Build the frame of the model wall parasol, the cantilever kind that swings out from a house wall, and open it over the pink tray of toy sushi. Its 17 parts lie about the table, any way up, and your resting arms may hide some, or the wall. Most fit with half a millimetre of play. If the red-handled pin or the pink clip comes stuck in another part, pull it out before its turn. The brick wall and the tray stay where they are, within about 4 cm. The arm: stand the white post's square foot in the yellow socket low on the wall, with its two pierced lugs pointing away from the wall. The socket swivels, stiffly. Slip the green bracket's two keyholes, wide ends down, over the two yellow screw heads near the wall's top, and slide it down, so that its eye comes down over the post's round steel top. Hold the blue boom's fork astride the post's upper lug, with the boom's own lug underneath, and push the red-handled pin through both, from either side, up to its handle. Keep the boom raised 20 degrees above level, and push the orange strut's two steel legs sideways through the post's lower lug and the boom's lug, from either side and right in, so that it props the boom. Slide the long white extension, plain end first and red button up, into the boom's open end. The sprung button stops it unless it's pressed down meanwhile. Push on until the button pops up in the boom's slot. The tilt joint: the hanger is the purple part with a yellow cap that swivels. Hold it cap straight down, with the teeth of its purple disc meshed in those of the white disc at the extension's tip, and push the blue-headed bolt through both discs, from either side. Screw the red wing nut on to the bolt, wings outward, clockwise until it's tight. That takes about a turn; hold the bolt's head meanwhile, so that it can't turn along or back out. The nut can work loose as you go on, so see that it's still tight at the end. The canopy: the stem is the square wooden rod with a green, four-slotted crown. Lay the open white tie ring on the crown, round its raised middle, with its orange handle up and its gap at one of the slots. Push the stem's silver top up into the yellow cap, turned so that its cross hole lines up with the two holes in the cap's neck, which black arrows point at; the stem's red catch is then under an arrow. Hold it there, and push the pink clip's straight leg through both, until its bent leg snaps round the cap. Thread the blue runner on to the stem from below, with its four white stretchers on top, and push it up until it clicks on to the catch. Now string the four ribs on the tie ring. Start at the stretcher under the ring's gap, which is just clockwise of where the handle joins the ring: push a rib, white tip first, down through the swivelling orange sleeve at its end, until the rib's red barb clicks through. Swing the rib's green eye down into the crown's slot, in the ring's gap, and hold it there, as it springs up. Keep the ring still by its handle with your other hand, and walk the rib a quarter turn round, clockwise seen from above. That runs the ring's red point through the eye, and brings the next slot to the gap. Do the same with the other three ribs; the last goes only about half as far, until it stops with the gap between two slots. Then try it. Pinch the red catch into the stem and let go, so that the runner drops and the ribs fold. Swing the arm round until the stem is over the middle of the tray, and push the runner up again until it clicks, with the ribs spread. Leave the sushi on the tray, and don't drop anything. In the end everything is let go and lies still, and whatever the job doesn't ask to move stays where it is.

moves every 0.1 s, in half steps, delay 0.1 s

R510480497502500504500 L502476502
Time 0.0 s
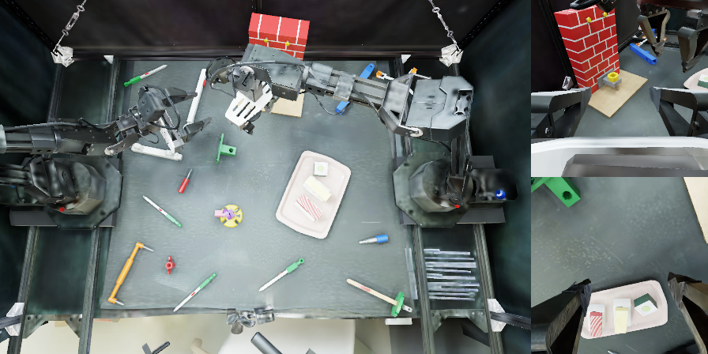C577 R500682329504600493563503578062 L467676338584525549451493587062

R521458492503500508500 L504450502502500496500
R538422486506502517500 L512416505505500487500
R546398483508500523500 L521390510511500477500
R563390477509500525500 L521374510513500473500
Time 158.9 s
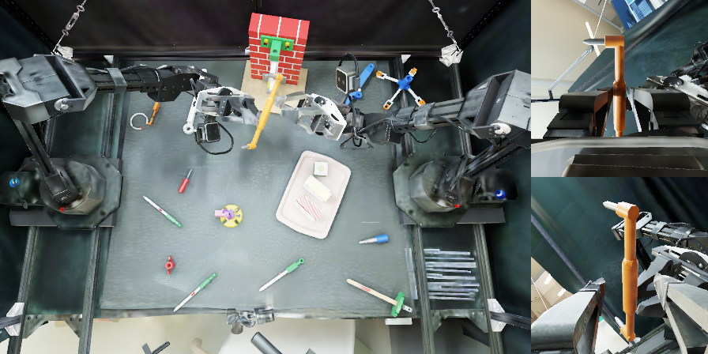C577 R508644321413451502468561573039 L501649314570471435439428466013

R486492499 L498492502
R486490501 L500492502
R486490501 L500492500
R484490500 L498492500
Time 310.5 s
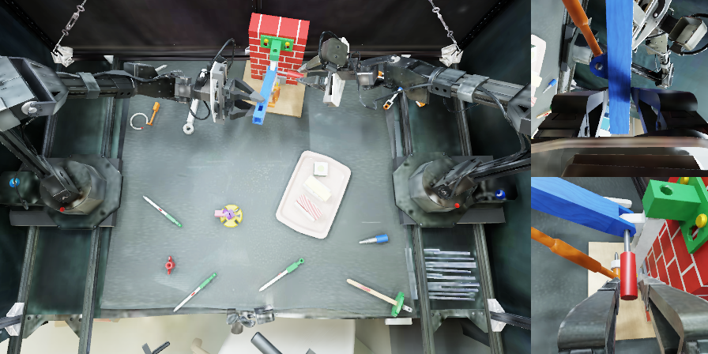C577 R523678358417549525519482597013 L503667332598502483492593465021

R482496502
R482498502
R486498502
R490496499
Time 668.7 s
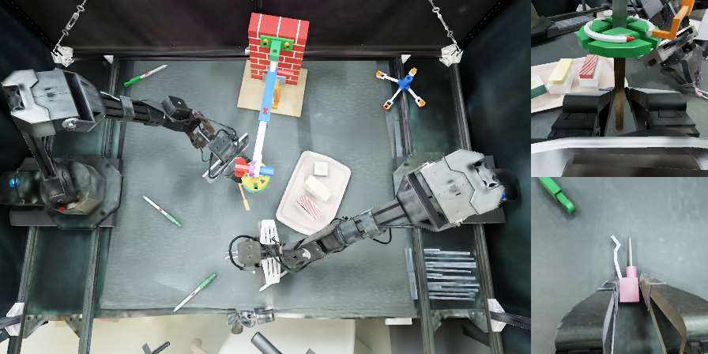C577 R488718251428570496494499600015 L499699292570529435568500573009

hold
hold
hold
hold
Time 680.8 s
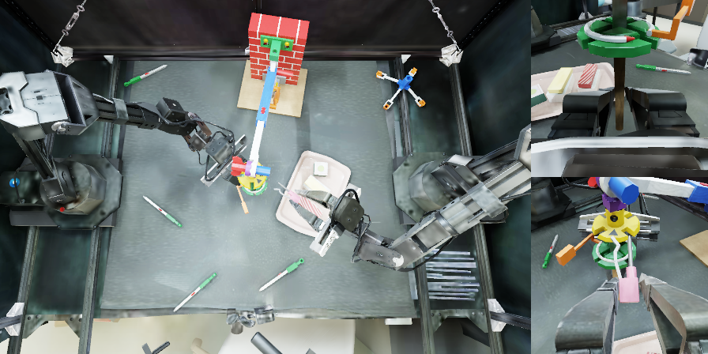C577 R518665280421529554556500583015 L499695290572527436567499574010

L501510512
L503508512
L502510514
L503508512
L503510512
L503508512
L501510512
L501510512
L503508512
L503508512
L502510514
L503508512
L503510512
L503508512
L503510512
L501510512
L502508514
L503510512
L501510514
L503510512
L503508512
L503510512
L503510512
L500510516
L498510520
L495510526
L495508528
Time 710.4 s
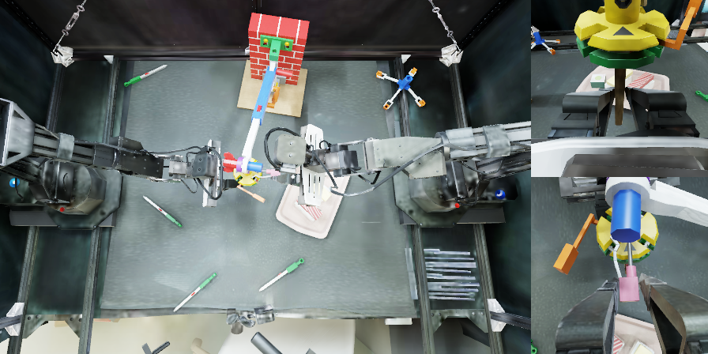C577 R507663292430571507508498600015 L498685296596527497504497600009

R510484499 L501496506
R510486499497500506490 L501496506
R510488499 L503496508
R506490499 L501498508
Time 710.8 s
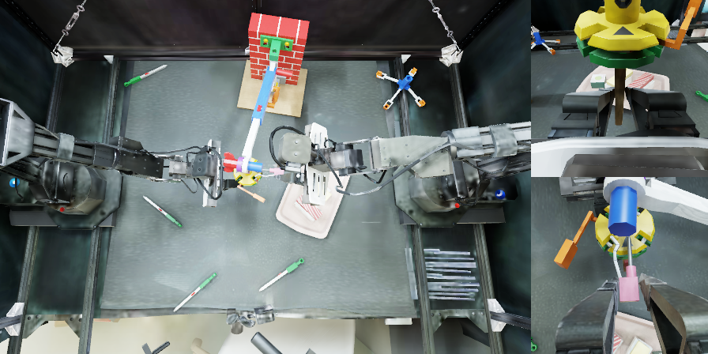C577 R509662292430571507508499600015 L498685296596527497504497600009

R502490498 L501498508
R498492496 L501496506
R496496496 L501496506
R496496498 L503496508
R498498496 L501496506
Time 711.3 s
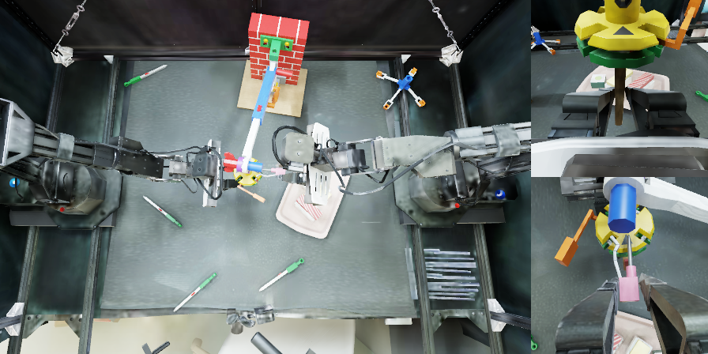C577 R510662292429570507508499600015 L498685296596527497504497600009

R498494496 L503496508
R498494498 L501498508
R498494496 L503496508
R498494496 L501498508
R498496496 L501498508
R496494498 L503496508
R498496496 L503496508
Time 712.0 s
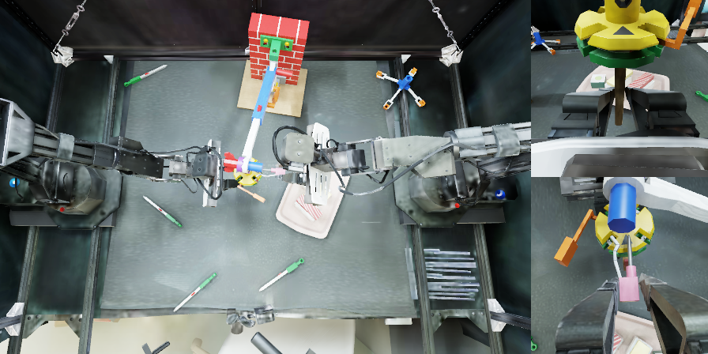C577 R509662292429570507508499600015 L498685296596527497504497600009

R498496496 L501498506
R498496498 L503496508
R498496496 L501496506
R498494498 L501498508
R498494498 L501498508
R498496498 L501498508
R498494498 L503496506
R498494498 L503496508
R498496498 L501498506
R498496498 L501498508
R498496498 L501496506
R498496498 L501498506
R498496496 L501498508
R500496498 L503496508
R498494498 L501498508
L501498506
R494492497500496498490 L503496508
R488490497501496494490 L501498508500496498491
R486490499501496490490 L501496508
R486486499501496492490 L501496506
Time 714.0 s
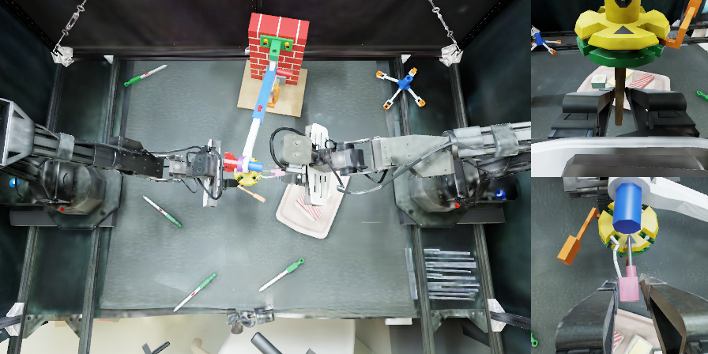C577 R509662292432573506506498600015 L498685296596527498503496600009

R486486501501494492490 L501498506
R486486502501494492490 L502496504
R490488503 L501496506
R492490501 L502496504
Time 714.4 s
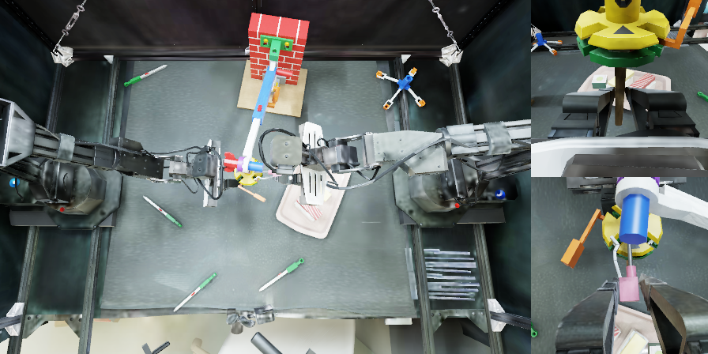C577 R508661291436577504502497600015 L498685296596526498503496600009

R496492504498502502490 L501500506
R498492502 L503498508502498500491
R498492502 L501500508
R498492504 L501498508
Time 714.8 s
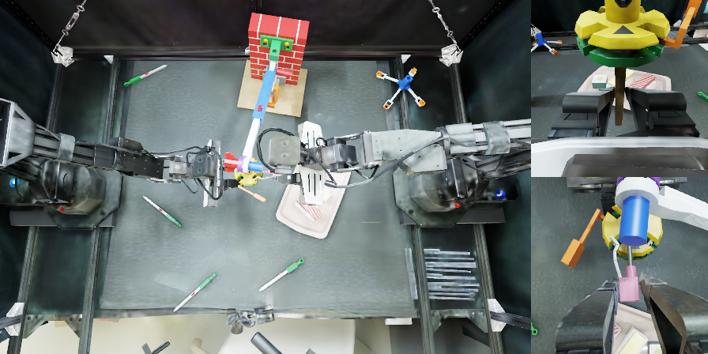C577 R508661291436577504502497600015 L498685296596527498503496600009

R498492502 L503498508
R498494504 L503498508
R498494502 L503498508
R498492502 L501498508
R498492502 L501498508
R498494502 L503498508
R498490504 L501498508
R498492502 L501498508
R498494502 L501498508
R500494502 L503496508
R498494502 L501498508
R498494502 L501498508
R498492502 L503496508
R498494502 L501498508
R498494502 L503496508
R498494504 L501500508
R498494502 L501498508
R498492502 L501500508
R498494502 L501498508
R498492502 L501498508
R500496502 L501498508
R498494502 L501498508
R498492500 L501498508
R500494500 L501498506
R498492500 L502498504
R498494500 L502498502
R498494502 L502496500
R500496500
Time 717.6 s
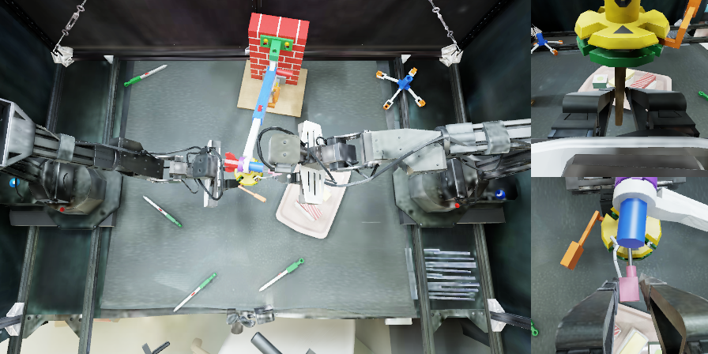C577 R508661292436577504503498600015 L498685296596527499502496600009

R498494500 L502496500
R498494500
R500494500
R500494500
R500494502
R500494502 L502496500
R498494500 L502496502
R500494502
R500494502
R498492502
R500494502 L502496500
R498494500
R500494500 L502496502
R500494502
R500494502
R500494500 L502496500
R500494502
R498494500
R500494502
R500494500
R500494500
R500494502
R500496502
R500496500 L502496502
R500496502 L502498498
R498494500 L502496496
R498494500 L501498494
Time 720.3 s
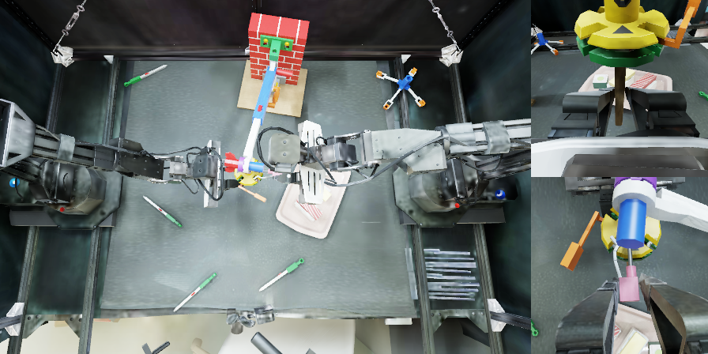C577 R508661292436577504503498600015 L498685296596527499502496600009

R500494500 L501498492
R498492502 L503496492
R500494502 L501498494
R500494502 L501498494
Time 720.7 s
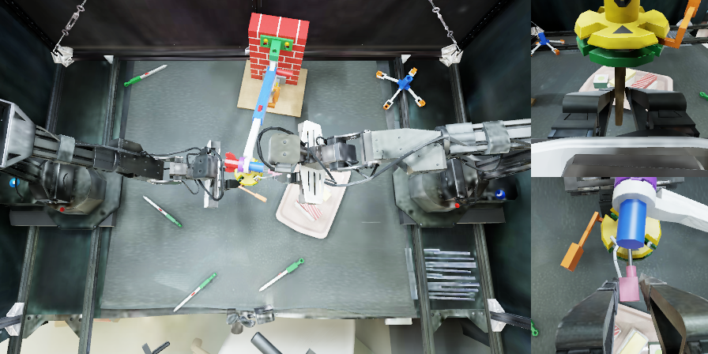C577 R508661292436577504503498600015 L498685296596527500501496600009

R498494502 L503496494
R498494500 L501498492
R498494500 L501498494
R500494500 L501498494
R500494502 L501498494
R500494500 L503496492
R500494500 L501498494
R498494502 L501498492
R498494500 L501498494
R500494500 L501498494
R500494502 L501498492
R500494502 L501498494
R498494500 L503496492
R500494500 L501498492
R500494500 L501498492
R500494500 L503496492
R500494500 L501498494
R500494502 L501498492
R500494500 L501498492
R500494502 L501498492
R498494500 L501498494
R500496500 L501498494
R502494502 L501498494
R503496506500498500490 L501498494
R503496508 L501498492
R505498511500496500490 L501498494
R503498506 L501498494
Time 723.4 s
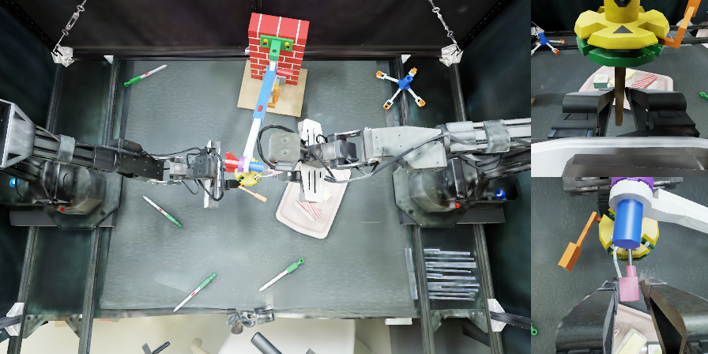C577 R508661293436577503502498600015 L498685296596527500501496600009

R502498504 L501498494
R498496500 L501498492
R496496498 L501498494
R496496498 L501498492
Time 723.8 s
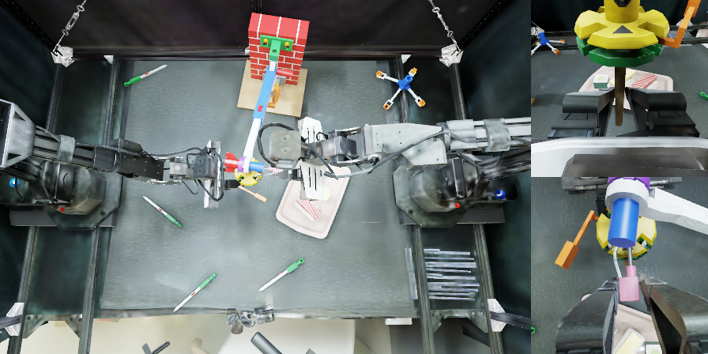C577 R508661293436577502501498600015 L498685296596527500501496600009

R496496498 L501498492
R496496498 L501498494
R496496498 L501498494
R496494500 L501498494
R498498500 L501500494
R496496498 L501498494
R496496498 L501498494
R496496498 L501498494
R498498498 L501498494
R496496498 L501498494
R496496500 L501498494
R496496500 L501498494
R496496500 L501498494
R498496498 L501498494
R496496500 L501498494
R496496498 L501498494
R496496498 L501498494
R496494500 L501498494
R496496500 L501498494
R498496500 L501498494
R496498500 L501498494
R496496498 L503496494
R496496498 L501500494
R496498500 L501498494
R498496500 L501496494
R498496500 L501500494
R494498499 L501498494
R488498497 L501498494
R488498497 L501498494
R486498499 L501498494
R486498497 L501498494
R486500499 L501498494
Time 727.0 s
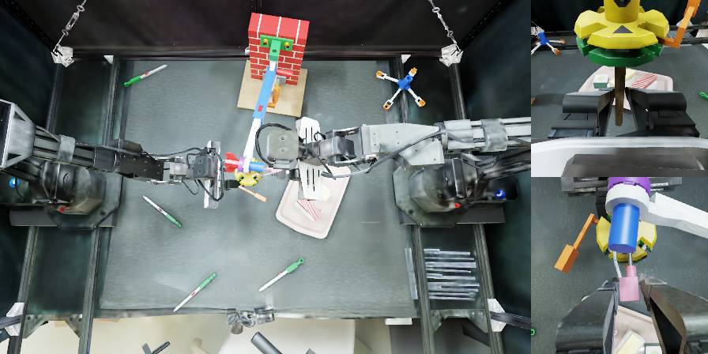C577 R507661293436577502501498600015 L498685296596527500501496600009

R486500499 L500498496
R486500501 L501498494
R486502499 L501498494
R484502500 L500498496
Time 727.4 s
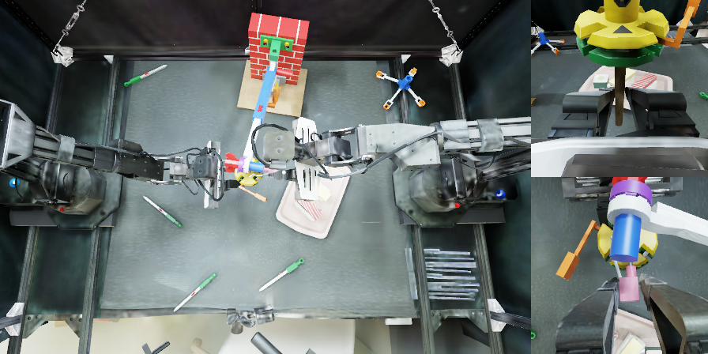C577 R505661293436577502501498600015 L498685296596527500501496600009

R484504498500498498490 L501498494
R484502498 L500498496
R484502498 L500498496
R482502500500498500490 L500498496
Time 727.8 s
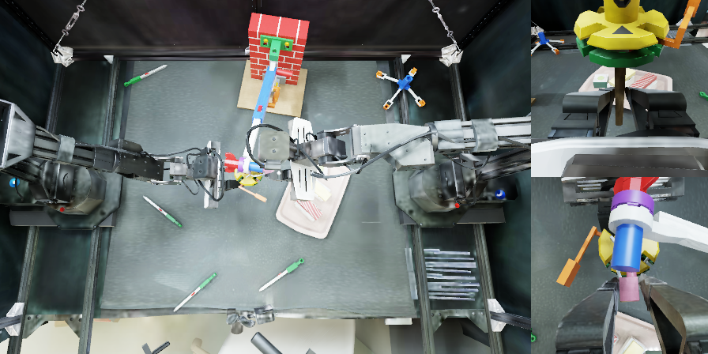C577 R503661293437577502501498600015 L498686296596527500501496600009

R482502500 L502498496
R482504500500498498490 L502496496
R480500500 L502496496
R480502500 L502498496
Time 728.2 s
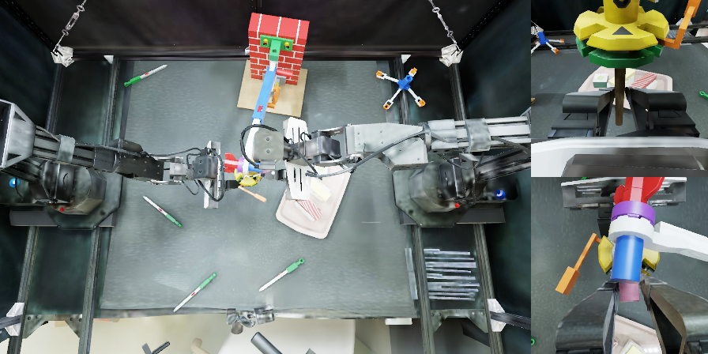C577 R501661293437578502500498600015 L498686296596527500501496600009

R500500500 L502496496
R500500500 L502496496
L502496496
L502496496
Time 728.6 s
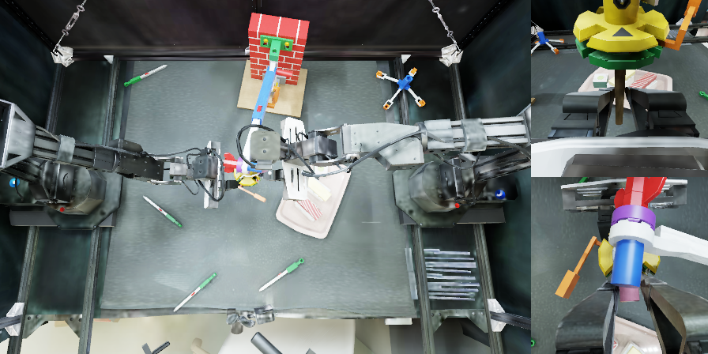C577 R501661293437578502500498600015 L498686296596527500501496600009

L502496498
R498500498 L502496498
R496500500 L502496498
R494500499 L502496498
R494500499 L502496498
R492500499
R490500499
R488500499 L502496500
R488500499 L502496498
R488500499
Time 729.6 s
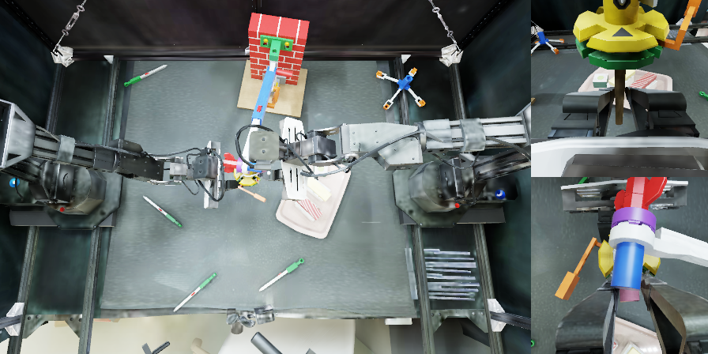C577 R500661293437578502499498600015 L498686296596527500501496600009

R500500500
R500500500
L502496498
L502496500
R500500498500500500519
R500500498500500500519
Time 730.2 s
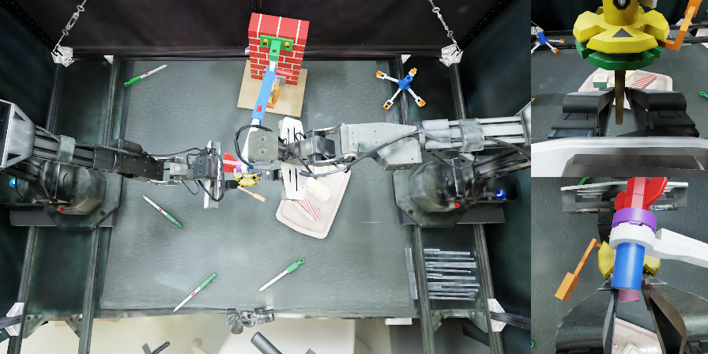C577 R500661293437578502499497600017 L498685296596527500501496600009

R500504500500500500516
hold
hold
hold
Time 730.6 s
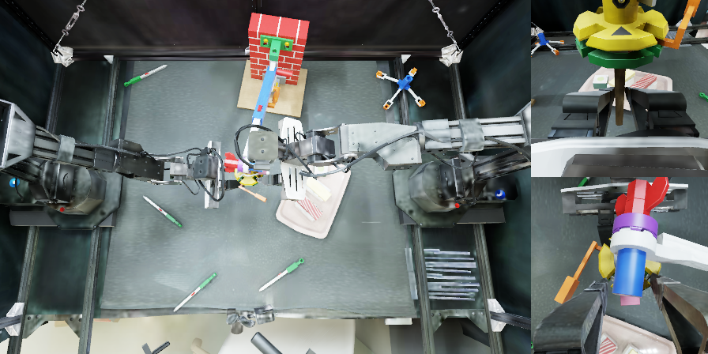C577 R500661293437578502499497600033 L498685296596527500501496600009

hold
hold
hold
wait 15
L500500500500500500521
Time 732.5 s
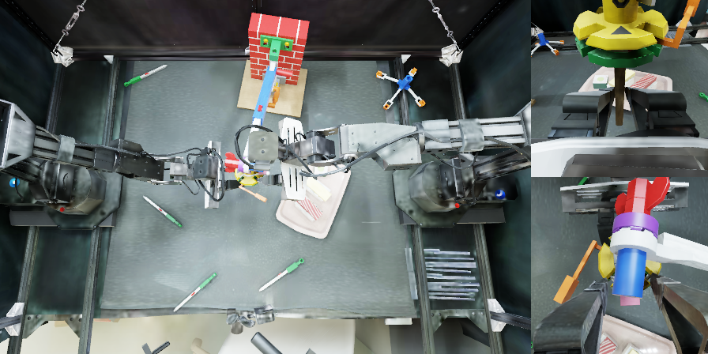C577 R500662293437578502499497600033 L498685296596527500501496600009

L500500500500500500521
L500500500500500500516
L498504500
L498506500
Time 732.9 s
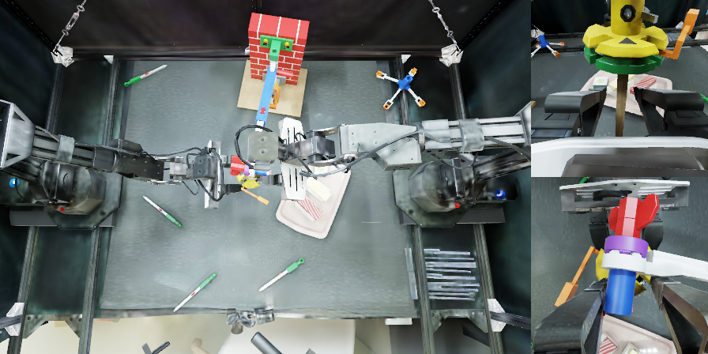C577 R500662293437578502499497600033 L499684296597526500501496600029

L498506498
L498506498
L498506500
L498506498
L498506500
L498506500
L498506500
L498504498
L498504498
L498504500
L498506500
L498506500
L498508498
L498506498
L498506500
L498508500
L498506500
L498506500
L498506500
L498504500
L498506498
L498506500
L498506500
L498506500
L498506500
L498506498
L498504498
R512486499 L482496498
R523468496 L464486494498502500500
R536448498 L442482494
R545438497 L430490495
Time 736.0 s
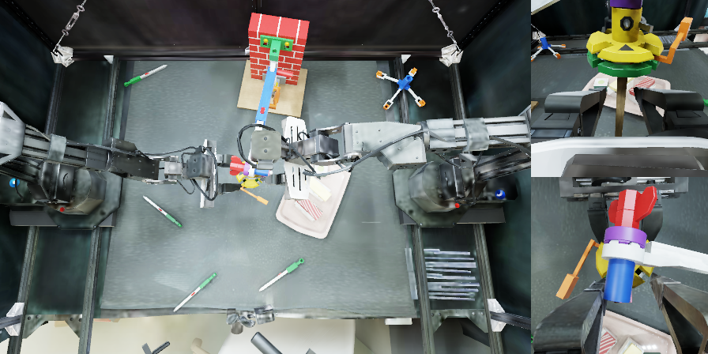C577 R503659293438579502499497600033 L494681295597524499502496600029

R547434497 L426492500
R547432497 L425494502
R531460525504502500500 L450504501
R519484552508504497500 L475508505
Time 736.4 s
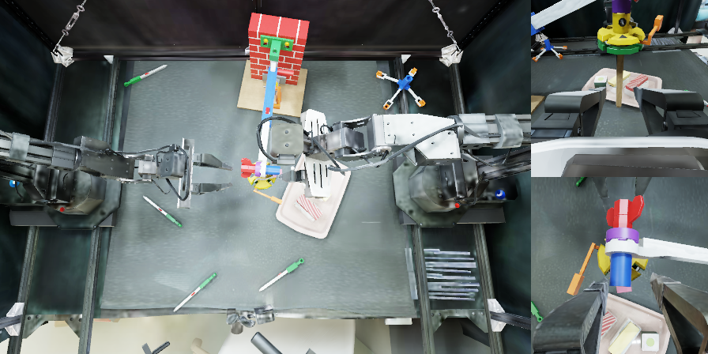C577 R511650293439579502499497600033 L483677294597523498503496600029

R514506576511506493500 L489518505501498506500
R515514582513506491500 L494516503
R516518578511504489500 L494518503499498506500
R520524577511504487506 L496516502
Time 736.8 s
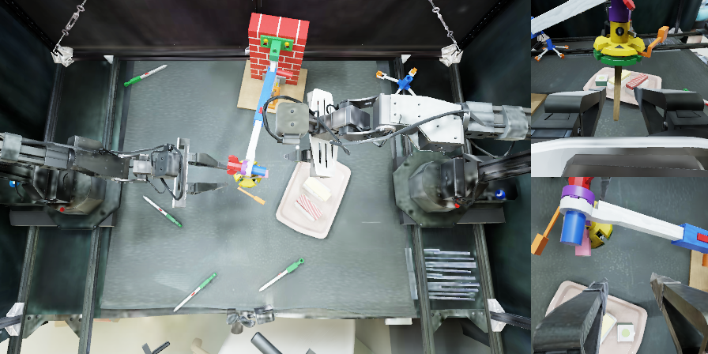C577 R513652306442581509501490599033 L483677295597524499502496600029

R526528577510504485506 L494516501
R528530579510504485500 L494514499
R520524554505504488500 L496514500
R525526551505504488500 L494516499
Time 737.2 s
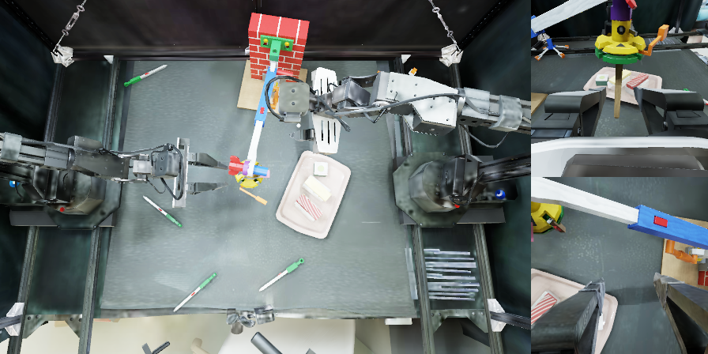C577 R518655319448584515502484599039 L482677295597524499502497600029

R530526558505502487500 L496514502
R539530572508504483500 L496516502
R527526553503504488500 L496514502
R531526550503504488500 L496514500
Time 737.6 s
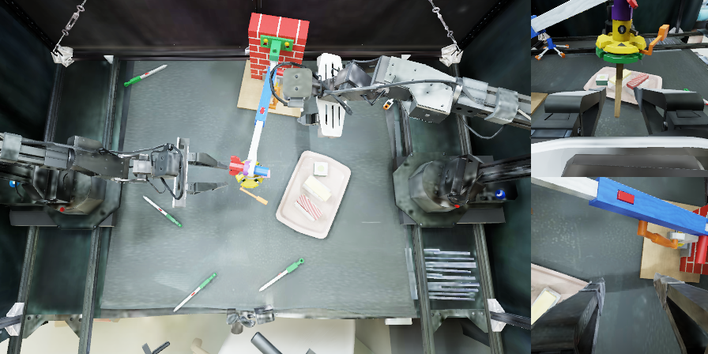C577 R523658329454587519502480598039 L482677295597524499501497600029

R537526552503502486500 L496514500
R545530567504504482500 L496516502
R533526548501502486500 L496514502
R538524544501502488500 L496514502
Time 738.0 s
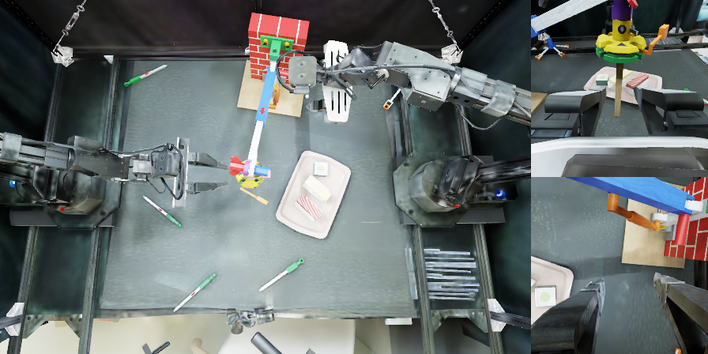C577 R529661338461589522502477597039 L482677295597524499501497600029

R543526547501500486500 L496514500
R556530560500504484500 L496514500
R541522545499504488500 L496516500
R542524541497504488500 L496514502
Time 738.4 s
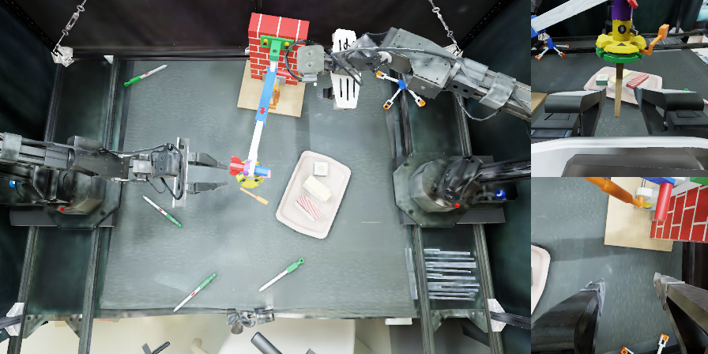C577 R535664345466591523500476597039 L482677295597524499501497600029

R548524541499500486500 L496514502
R563530553498502484500 L496514500
R546522537497502488500 L496514500
R549524533495502487500 L496514500
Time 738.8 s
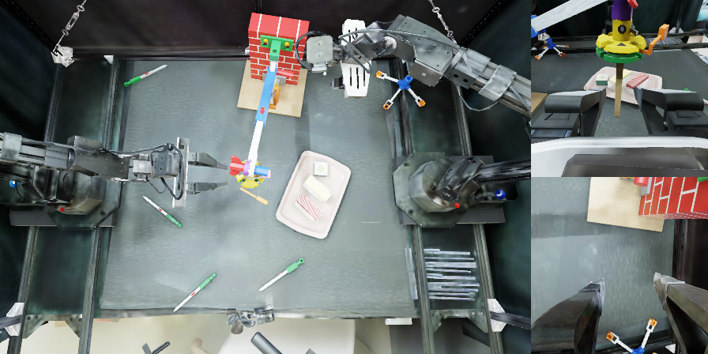C577 R545667354474594523499476597039 L482677295597524499501497600029

R555522534497500488500 L496514502
R570530544496502485500 L496514502
R551522532495504489500 L496514502
R551522528493502489500 L496514500
